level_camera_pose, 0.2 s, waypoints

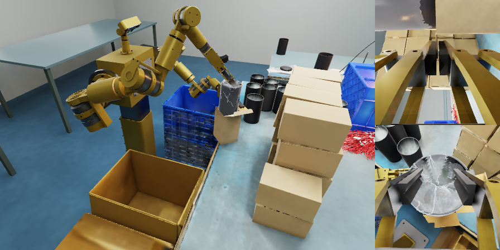R 209 431 959, 62 77 16, 24 0 -97, 47. L 267 566 985, 33 -1 -94, 1 100 0, 3. Camera 736, 0 56 83, 100 0 0
R552608490562577516524500403047 L567642496533499406501600500003

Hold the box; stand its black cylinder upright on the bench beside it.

R552604490563576516524501403088 L567643496533501406501600501001
